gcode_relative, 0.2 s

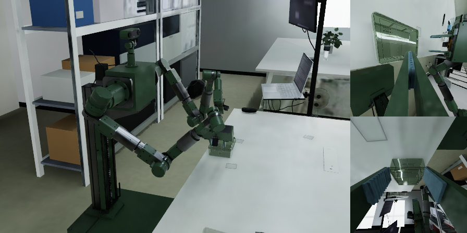R 582 -134 99, -2 62 -79, -100 -3 0, 57. L 544 61 139, 20 -69 -70, 3 -71 71, 0. Base. Camera 891 -1715 822, -30 89 -34, 95 32 0

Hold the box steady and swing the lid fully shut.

M2
